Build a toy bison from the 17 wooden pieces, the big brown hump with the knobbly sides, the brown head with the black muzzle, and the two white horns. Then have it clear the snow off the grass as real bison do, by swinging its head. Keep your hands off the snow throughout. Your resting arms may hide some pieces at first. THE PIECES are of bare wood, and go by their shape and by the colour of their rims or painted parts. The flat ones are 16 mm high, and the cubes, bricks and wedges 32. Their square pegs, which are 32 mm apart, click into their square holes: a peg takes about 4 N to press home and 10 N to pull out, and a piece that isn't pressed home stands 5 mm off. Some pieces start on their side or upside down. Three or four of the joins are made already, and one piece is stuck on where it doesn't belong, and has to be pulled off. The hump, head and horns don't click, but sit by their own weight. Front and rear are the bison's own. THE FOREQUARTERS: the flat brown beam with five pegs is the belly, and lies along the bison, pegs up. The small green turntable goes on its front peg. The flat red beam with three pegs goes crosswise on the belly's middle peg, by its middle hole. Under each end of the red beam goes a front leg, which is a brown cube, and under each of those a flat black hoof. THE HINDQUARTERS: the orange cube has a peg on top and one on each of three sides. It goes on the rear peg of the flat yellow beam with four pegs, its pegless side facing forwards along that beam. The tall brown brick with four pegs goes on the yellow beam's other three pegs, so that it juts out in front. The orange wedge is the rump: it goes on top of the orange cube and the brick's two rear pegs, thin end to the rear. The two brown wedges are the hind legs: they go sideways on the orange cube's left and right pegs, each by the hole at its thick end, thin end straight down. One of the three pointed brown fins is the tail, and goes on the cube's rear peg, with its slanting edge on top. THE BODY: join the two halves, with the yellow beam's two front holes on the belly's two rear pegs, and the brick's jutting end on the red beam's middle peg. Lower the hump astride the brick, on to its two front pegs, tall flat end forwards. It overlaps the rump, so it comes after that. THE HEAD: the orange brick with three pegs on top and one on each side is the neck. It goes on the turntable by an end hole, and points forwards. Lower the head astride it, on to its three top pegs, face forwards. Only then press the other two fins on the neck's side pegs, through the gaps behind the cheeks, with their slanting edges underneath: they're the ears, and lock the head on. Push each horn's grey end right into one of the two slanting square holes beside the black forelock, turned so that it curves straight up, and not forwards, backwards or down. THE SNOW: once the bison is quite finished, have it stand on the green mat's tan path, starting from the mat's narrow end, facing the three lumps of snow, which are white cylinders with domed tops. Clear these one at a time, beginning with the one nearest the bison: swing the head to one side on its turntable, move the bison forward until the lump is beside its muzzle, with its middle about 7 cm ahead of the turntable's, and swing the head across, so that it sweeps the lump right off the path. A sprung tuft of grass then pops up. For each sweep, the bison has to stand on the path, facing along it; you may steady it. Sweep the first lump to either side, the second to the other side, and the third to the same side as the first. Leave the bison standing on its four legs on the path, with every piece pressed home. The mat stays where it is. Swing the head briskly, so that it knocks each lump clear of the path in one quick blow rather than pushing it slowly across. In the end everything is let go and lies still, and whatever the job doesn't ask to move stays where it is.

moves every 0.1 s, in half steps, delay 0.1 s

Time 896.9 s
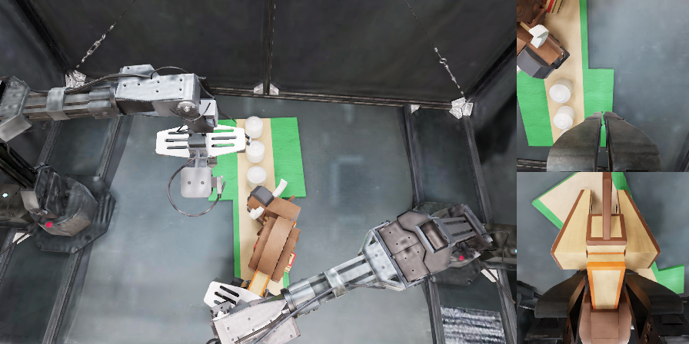C564 R504691275518591538410500544031 L482658327500600504600499509000

R512500500502478501490
R512500500502476501490
R508500503502476501490
R505498503501478503490
